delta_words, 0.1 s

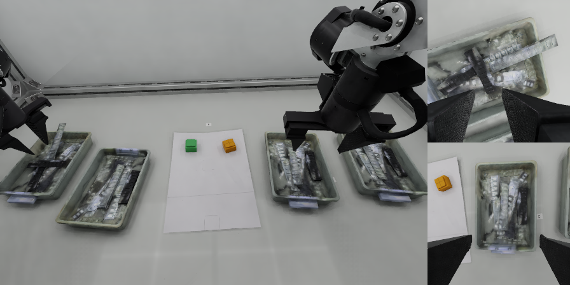R 197 309 273, 1 99 17, 100 0 -8, 87. L -442 368 343, -2 100 5, 39 -3 92, 37. Camera 456, -2 73 68, 100 3 0

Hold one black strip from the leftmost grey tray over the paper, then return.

R right 0 open 1 L right 4 down 5 tipnear 1 ccw 10 close 1
